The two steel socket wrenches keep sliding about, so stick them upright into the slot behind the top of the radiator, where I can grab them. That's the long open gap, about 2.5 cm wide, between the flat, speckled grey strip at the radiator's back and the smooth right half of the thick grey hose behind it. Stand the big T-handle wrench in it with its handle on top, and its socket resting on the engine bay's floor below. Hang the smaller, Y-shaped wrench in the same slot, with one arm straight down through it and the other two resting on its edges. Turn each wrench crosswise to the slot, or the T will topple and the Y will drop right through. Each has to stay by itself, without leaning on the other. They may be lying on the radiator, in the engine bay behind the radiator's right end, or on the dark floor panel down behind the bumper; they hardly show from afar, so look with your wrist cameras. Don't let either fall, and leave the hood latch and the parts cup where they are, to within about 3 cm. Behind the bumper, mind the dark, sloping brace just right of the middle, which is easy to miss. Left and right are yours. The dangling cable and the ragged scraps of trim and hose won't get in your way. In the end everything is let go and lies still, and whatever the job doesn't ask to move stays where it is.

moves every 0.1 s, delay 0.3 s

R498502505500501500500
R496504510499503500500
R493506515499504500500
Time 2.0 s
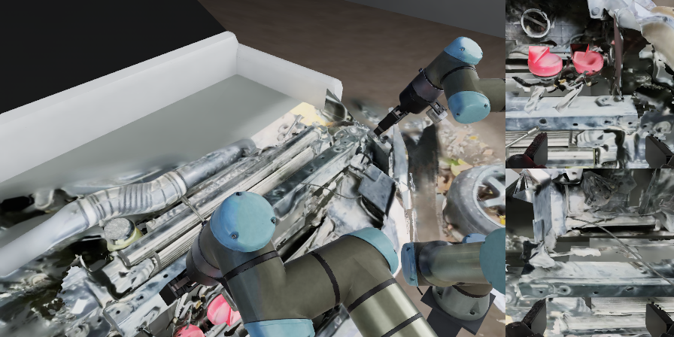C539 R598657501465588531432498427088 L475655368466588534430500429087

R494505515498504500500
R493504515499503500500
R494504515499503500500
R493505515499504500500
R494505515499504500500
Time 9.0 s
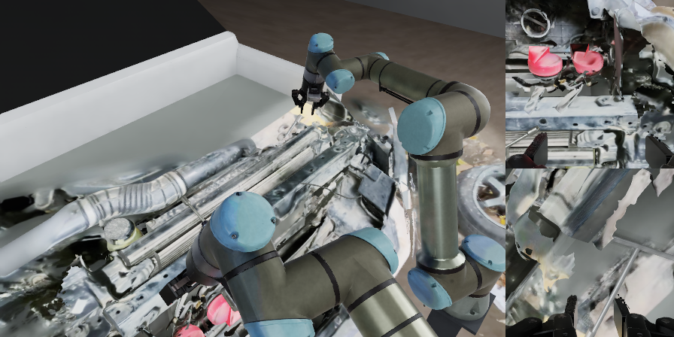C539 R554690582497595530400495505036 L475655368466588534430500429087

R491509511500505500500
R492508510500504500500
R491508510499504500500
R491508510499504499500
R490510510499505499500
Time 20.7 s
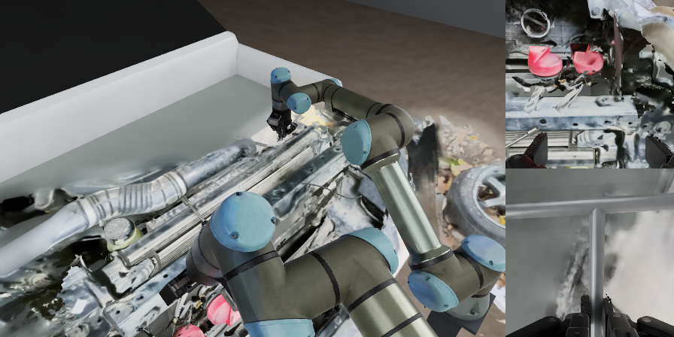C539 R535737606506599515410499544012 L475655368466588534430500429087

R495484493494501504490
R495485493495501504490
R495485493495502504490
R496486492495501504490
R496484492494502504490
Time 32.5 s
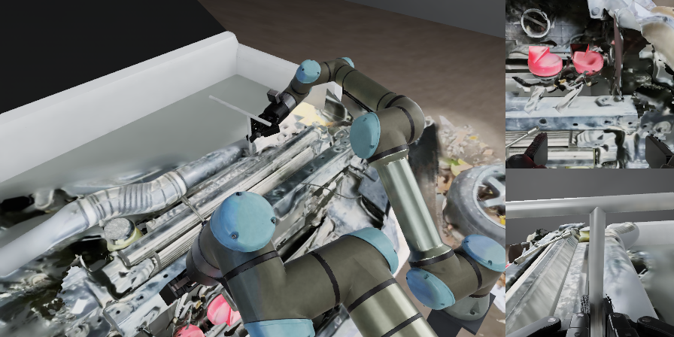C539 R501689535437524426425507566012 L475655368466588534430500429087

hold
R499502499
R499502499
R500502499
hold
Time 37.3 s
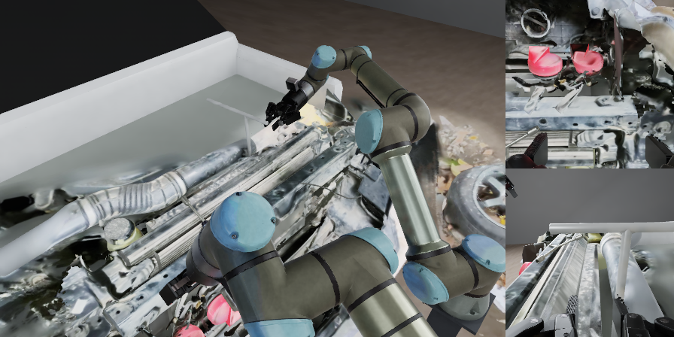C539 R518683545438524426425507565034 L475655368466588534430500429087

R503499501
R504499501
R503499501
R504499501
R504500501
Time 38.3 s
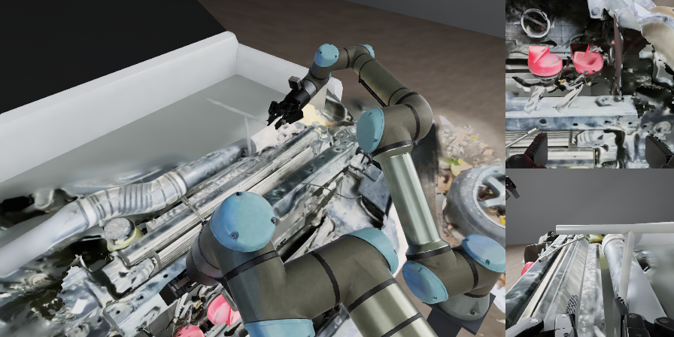C539 R520682546438524426425507565034 L475655368466588534430500429087

hold
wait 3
L499501506499499500500
L498502511498499500500
L497503516497499500500
L497502514497499500500
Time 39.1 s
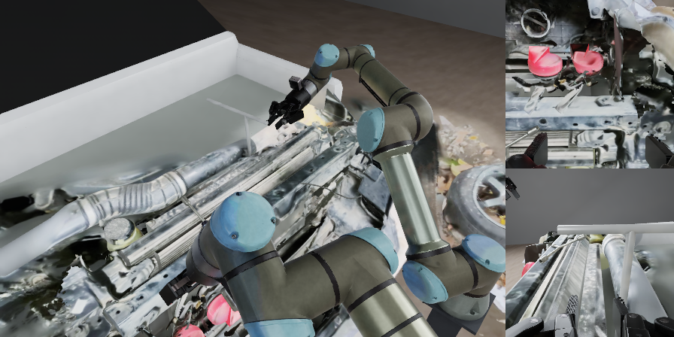C539 R520682545438524425425508565034 L475655368466588534430500429087

L497502515497498500500
L497502515497498500500
L497503517497499501500
L498502516496499501500
L498502516496499501500
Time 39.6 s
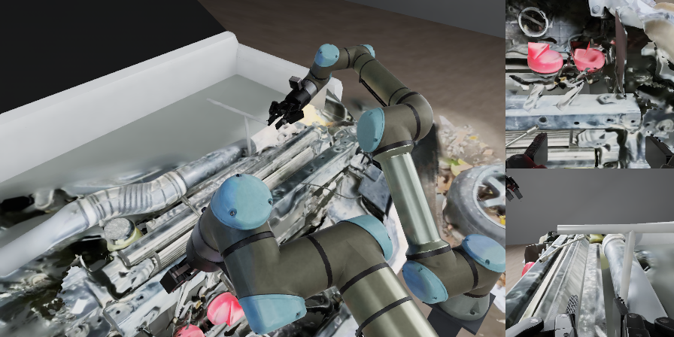C539 R520682545438524425425508565034 L474656374465589529431497427087

L498502516496498500500
L498502512
L498502512498499500500
L498502513498499501500
L498502517497498501500
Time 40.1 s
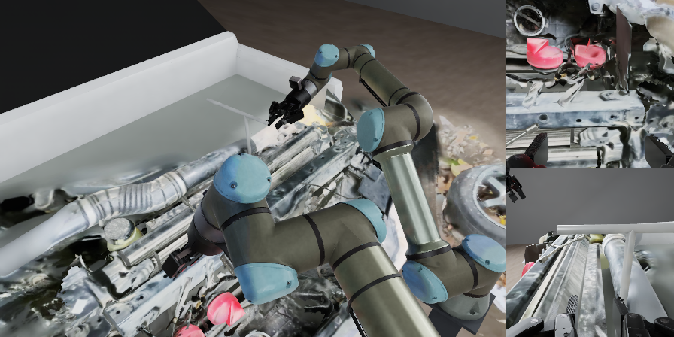C539 R520682545438524425425508565034 L472657381464590523433492426087

L498502516497498501500
L498502516497498500500
L498503516497498500500
L498503517496498500500
L498502513497499501500
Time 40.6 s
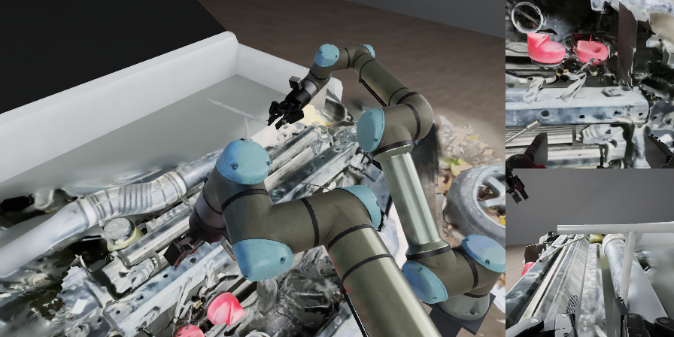C539 R520682545438524425425508565034 L472658388462591519435488425087

L498502513497499501500
L499502513498499501500
L499502516497498501500
L499502516497498501500
L498502517496498501500
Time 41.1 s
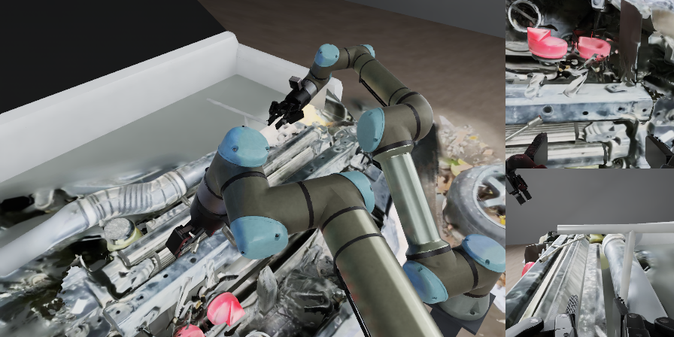C539 R520682545438524425425508565034 L471659394461591514437484424087

L498503517497498501500
L498502517497498501500
L499502512
L499502512497499500460
L500502513497499501460
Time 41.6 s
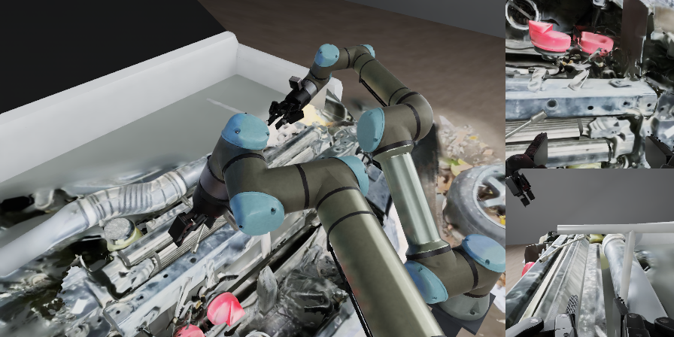C539 R520682545438524425425508565034 L470660401460591508439480423087

L499502517496498501460
L499502517497498501463
L499503517497498501478
L500503517497498501488
L499503516496498502500
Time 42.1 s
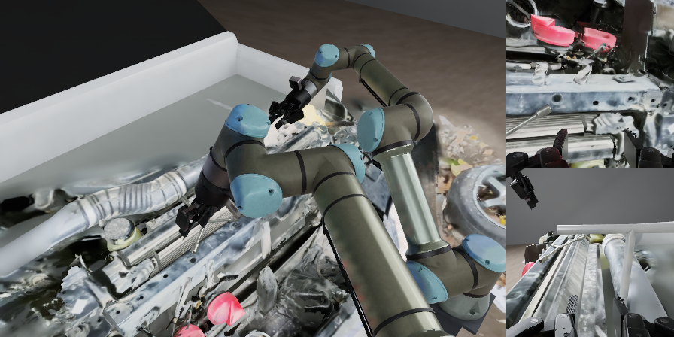C539 R520682545438524425425508565034 L469661407458591503441476423049

L499502512497499501500
L499502513497499501500
L500502514498499501500
L500502517497498501500
L499503516497498501500
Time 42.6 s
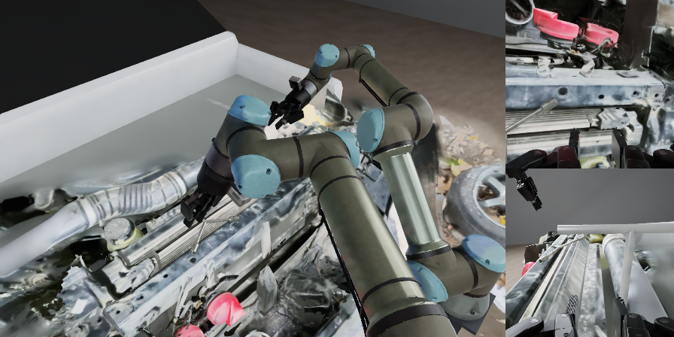C539 R520682545438524425425508565034 L469662414457590497444471423032

L499502517497498501500
L499503517497498502500
L500503517497498502500
L500503512497498501500
L500502512497499501500
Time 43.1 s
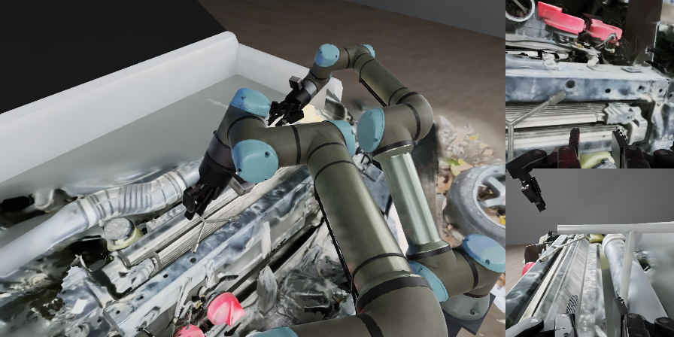C539 R520682545438524425425508565034 L469663421456589492447466422032

L499502513497499501500
L499503517497498502500
L499503517497498501500
L500503517497498501500
L499503517497498501500
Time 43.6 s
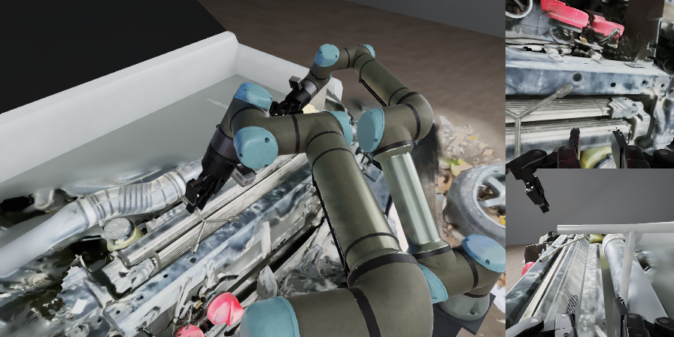C539 R520682545438524425425508565034 L468665427454588487449462423032

L500503517497498502500
L499502513497499502500
L500502512497499501500
L499503513497498501500
L500503517497498501500
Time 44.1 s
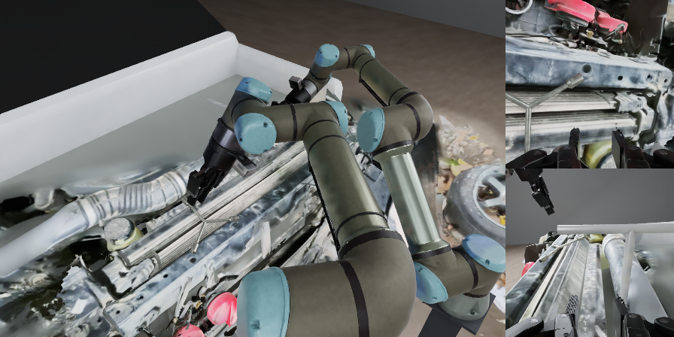C539 R520682545438524425425508565034 L468666434453586481453457423032

L500504517497498502500
L500503516497498502500
L500504516497498502500
L499503517496498502500
L500503513497499501500
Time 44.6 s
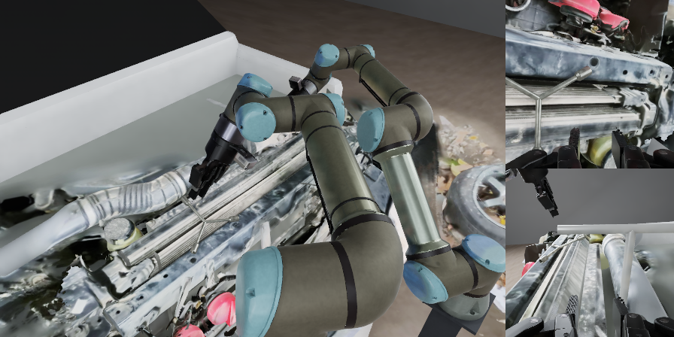C539 R520682545438524425425508565034 L468667441452584476456453424032

L500502513497499501500
L500503513498499501500
L500504517497498502500
L499504517497498502500
L500504517496498502500
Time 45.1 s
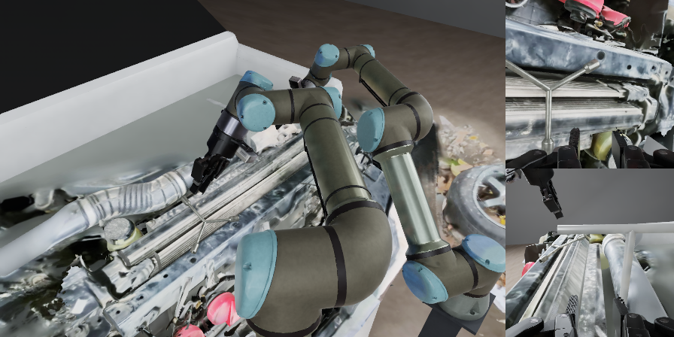C539 R520682545438524425425508565034 L467668447450582471458448425032

L500504517496498502500
L500504516496498502500
L500503513498498501500
L499503512498498501500
L499504511498498501500
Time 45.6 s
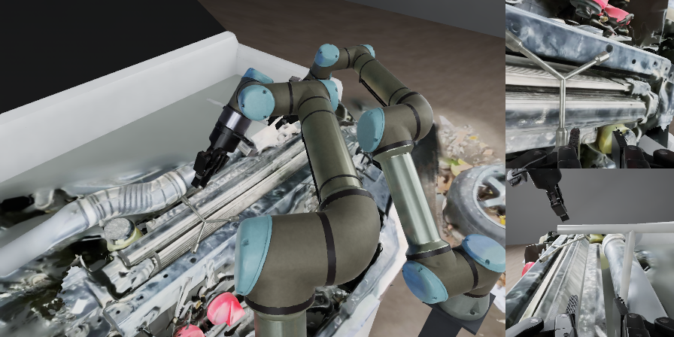C539 R520682545438524425425508565034 L467670454449579465462443427032

L498505513497499502500
L499505511497499502500
L499505511
L499504509498499501500
L499504509
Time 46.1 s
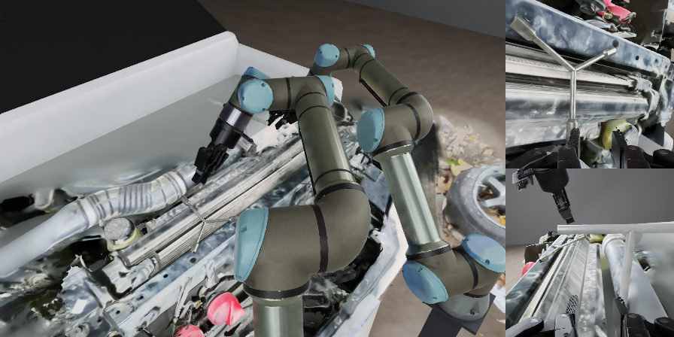C539 R520682545438524425425508565034 L467671459448576461466440428032

L499503508498499501500
L499504507
L499503506
L499503505499499500500
L498503504
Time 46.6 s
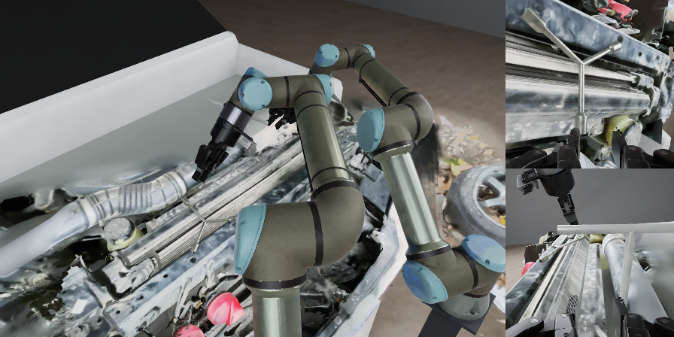C539 R520682545438524425425508565034 L466673463448574458467437429032

L498504503
L497504501
L498504502
L498504502
L498504502
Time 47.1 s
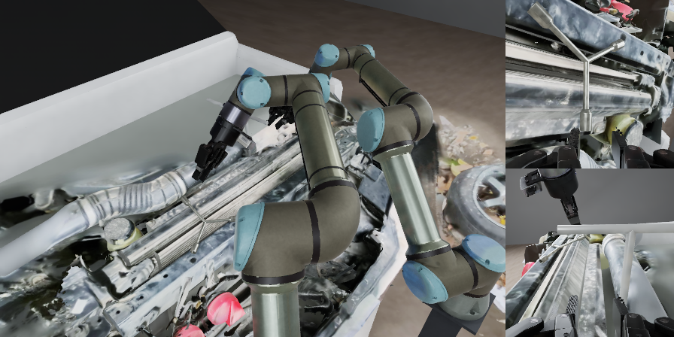C539 R520682545438524425425508565034 L465674465448574457468436430032

L498503502
L498503502499500501500
L498503502
L498502502
L499502502
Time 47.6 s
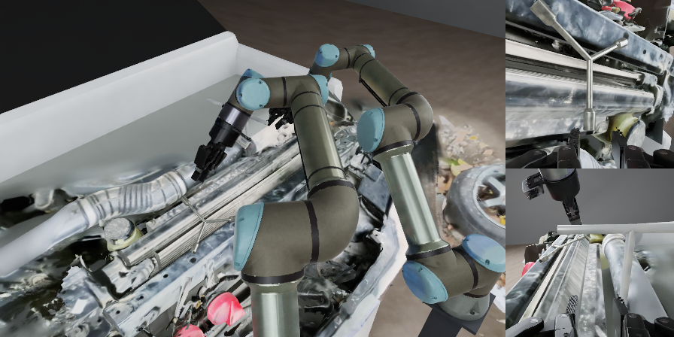C539 R520682545438524425425508565034 L465676466448574456468436430032

L499502502
L498503501
L498503502
L498503502
L498503501
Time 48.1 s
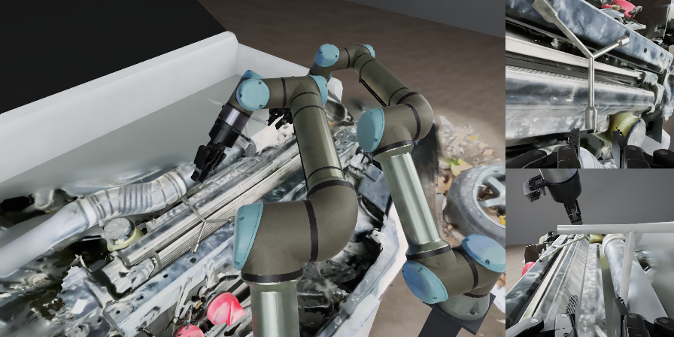C539 R520682545438524425425508565034 L464676466448573456469435430032

hold
hold
hold
hold
L497504497499499500500
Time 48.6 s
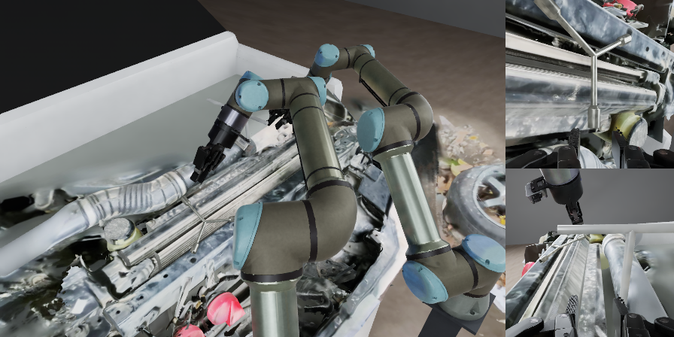C539 R520682545438524425425508565034 L464677467448573456469435430032

L494509495
L492513493498499501500
L492512493
L493508493
L493508494
L494507495
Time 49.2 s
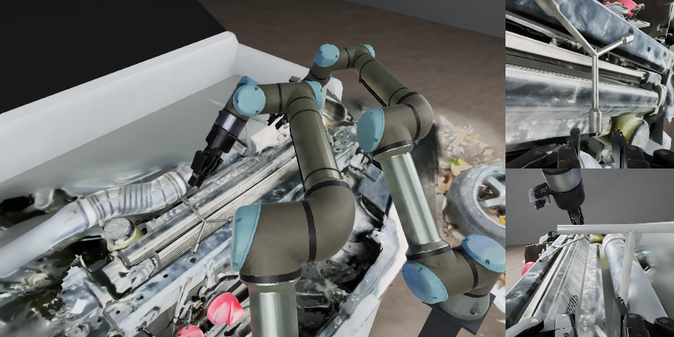C539 R520682545438524425425508565034 L462681465448572454470434431032

L495507495500499500500
L496505495
L496505496
L496504496
L496504497
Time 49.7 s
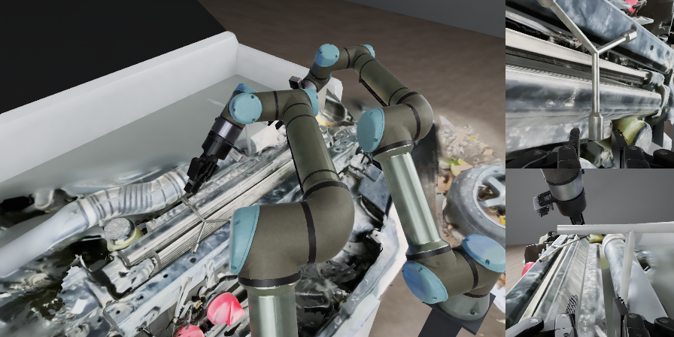C539 R520682545438524425425508565034 L459684463448571454470434431032

L497503497499500501500
L497503497
L497503497
L499503498
L498501499
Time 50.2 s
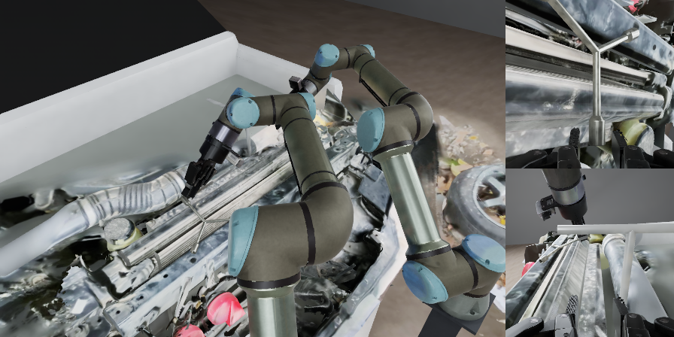C539 R520682545438524425425508565034 L457687461448571453471433431032

L499500498
L498502498
L499501498
L498501499
L498500499
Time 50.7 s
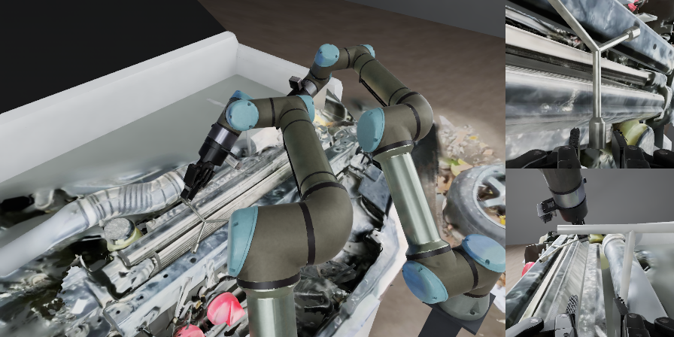C539 R520682545438524425425508565034 L456688461447571453471433432032

L498501498
L499501498
L499501498
hold
L498500499
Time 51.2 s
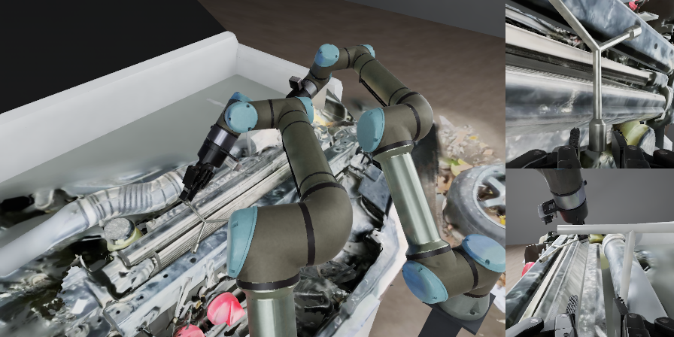C539 R520682545438524425425508565034 L456689460447571453471433432032

L498501499
L498501498
L499501498
hold
hold
